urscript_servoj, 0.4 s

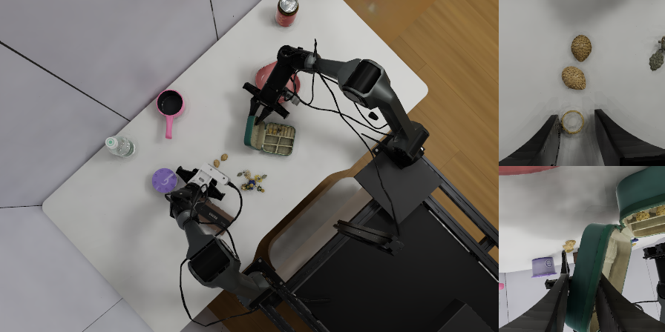R joints 12 132 -85 63 69 62, 366 -43 75, -20 82 -54, -98 -13 17, 23. L joints -3 116 -56 -48 36 113, 344 182 16, 10 -46 -88, -97 -25 2, 33. Camera 216 134 1436, 4 -5 -100, -69 -72 0
servoj([0.2124, 2.2966, -1.4792, 1.1037, 1.2107, 1.0779]) # right
rq_move(200) # right
servoj([-0.0475, 2.0221, -0.9805, -0.8433, 0.6324, 1.9704]) # left
rq_move(177) # left

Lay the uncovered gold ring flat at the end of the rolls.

rq_move(204) # right
servoj([-0.0558, 2.0348, -0.9812, -0.8493, 0.6056, 1.9841]) # left
rq_move(176) # left
